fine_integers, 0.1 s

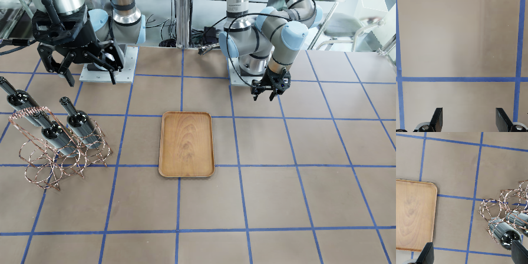R 516 -199 431, 9 -1 -100, 14 -99 2, 88. L 295 342 121, 0 0 -100, 1 -100 0, 64. Camera 872 11 825, -50 6 -86, 2 100 6
51596,-19865,43062,31119,2214,1381,8760,29545,34216,12058,-31372,-114,-25,6406

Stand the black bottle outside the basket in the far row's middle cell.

51677,-20482,42841,31083,2243,1351,8760,29498,34174,12032,-31384,-115,25,6417
